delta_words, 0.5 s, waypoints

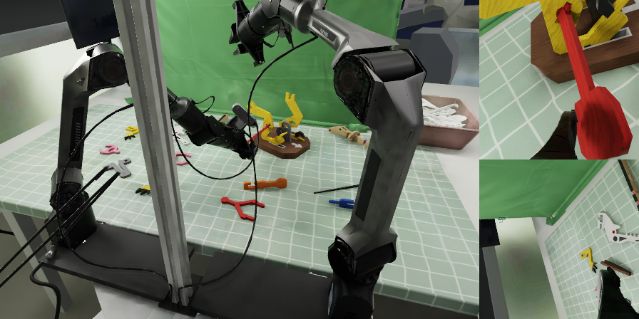R -6 167 787, -40 53 75, 36 84 -41, 23. L 25 456 813, 50 52 69, 62 34 -71, 59. Camera 531, 0 54 84, 100 0 0

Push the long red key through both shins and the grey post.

R right 0 L left 5 down 2 away 13 tipaway 4 ccw 4 tipright 8 open 1
